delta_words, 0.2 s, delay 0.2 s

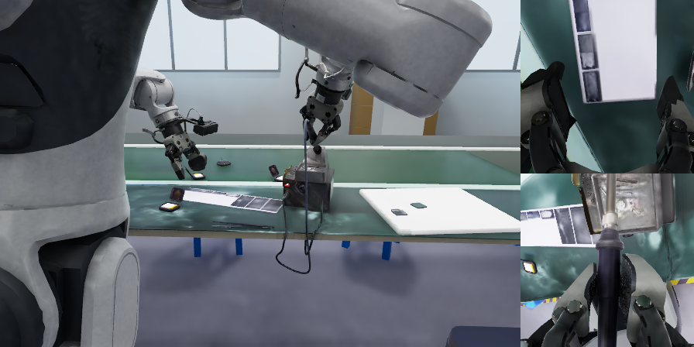R 124 162 801, -18 89 43, 83 37 -43, 19. L -194 282 928, 41 89 -19, -42 0 -91, 75. Camera 348, 0 29 96, 100 0 0

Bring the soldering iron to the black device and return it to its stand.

R left 31 up 22 near 22 tipnear 1 ccw 5 tipleft 2 close 19 L right 0 tipaway 0 close 1
